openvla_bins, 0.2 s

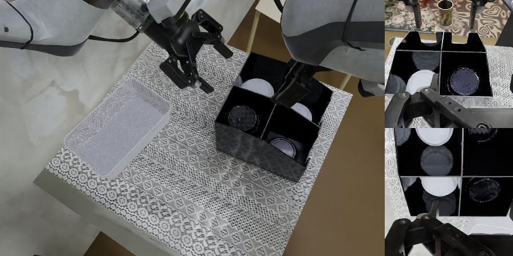R 174 -85 589, -22 32 92, -45 81 -38, 88. L 55 -103 583, 73 57 36, -43 81 -40, 88. Camera 713, -8 -46 -88

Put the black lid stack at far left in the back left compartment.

113 113 117 118 146 119 254 128 128 128 128 128 128 255
